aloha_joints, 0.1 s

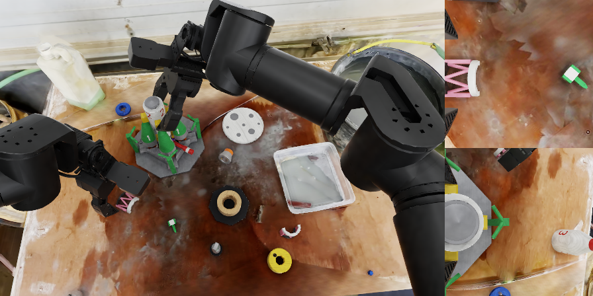R joints -88 -8 89 -58 -38 32 64, 547 121 155, -9 50 -86, 98 18 0, 74. L joints -107 57 -126 -119 9 28 -63, 386 230 49, 1 0 -100, -86 51 -1, 72. Camera 155 -5 761, 44 -3 -90, -7 -100 0
[-1.870, 1.000, -2.194, -2.069, 0.152, 0.489, -1.093, 0.66, -1.539, -0.146, 1.554, -1.005, -0.655, 0.567, 1.123, 0.69]

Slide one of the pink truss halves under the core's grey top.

[-1.841, 0.992, -2.208, -2.061, 0.142, 0.490, -1.064, 0.67, -1.540, -0.145, 1.554, -1.004, -0.655, 0.567, 1.123, 0.30]
